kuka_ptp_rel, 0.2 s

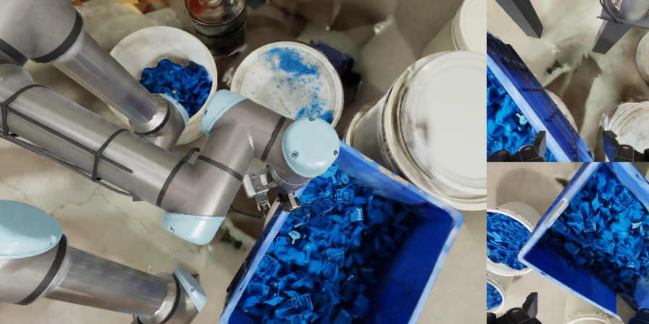R joints 46 -127 111 -95 -70 -42, 374 -277 930, 49 1 -87, -3 100 0, 87. L joints 59 -107 114 -96 -94 -46, 367 138 774, -4 -6 -100, -26 97 -4, 67. Camera 283 71 1434, 2 19 -98, 100 -8 0

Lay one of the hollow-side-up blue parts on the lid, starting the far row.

L: PTP_REL {A1 -3.55, A2 5.90, A3 -1.90, A4 -4.22, A5 -0.02, A6 -3.56}
L: GRIP(67.1)
